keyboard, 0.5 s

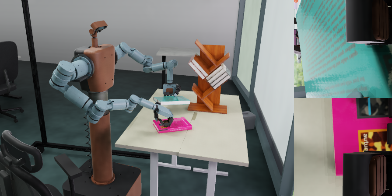R 97 811 1731, -40 91 9, -88 -41 24, 41, tips -75 -72 110, -79 -122 116, -56 -132 113, -14 -82 63, 5 -92 54. L 221 778 2111, 5 2 -100, -36 93 0, 20, tips -65 85 94, -74 119 110, -50 128 109, -12 83 62, 8 91 53. Camera 856, 0 34 94, 100 0 0

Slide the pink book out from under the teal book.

R> a6 s23 z6 L> x7
